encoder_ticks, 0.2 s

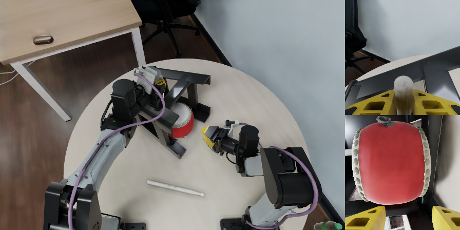R joints 0 99 22 52 -52 70, 333 -104 85, 57 78 -26, -15 -21 -96, 40. L joints -14 87 61 13 21 6, 447 59 289, 80 -56 -20, -58 -82 -3, 13. Camera -34 17 889, 50 0 -87, -4 -100 -2
2043,3176,2294,2641,1459,2839,40,1893,3032,2744,2200,2283,2112,13

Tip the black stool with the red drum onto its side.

2043,3176,2294,2641,1459,2839,39,1896,3038,2741,2182,2293,2106,4
